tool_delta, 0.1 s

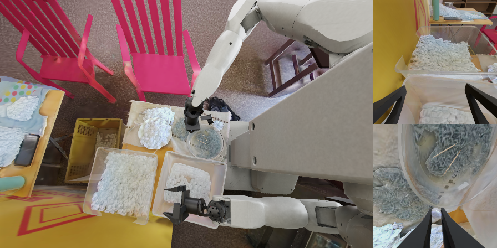R 25 790 166, -3 94 -33, 12 -32 -94, 14. L -83 694 -159, -93 36 6, 6 -1 100, 89. Camera 875, 0 97 25, 100 0 0

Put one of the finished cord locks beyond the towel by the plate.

R434529522486501514486 L500500500
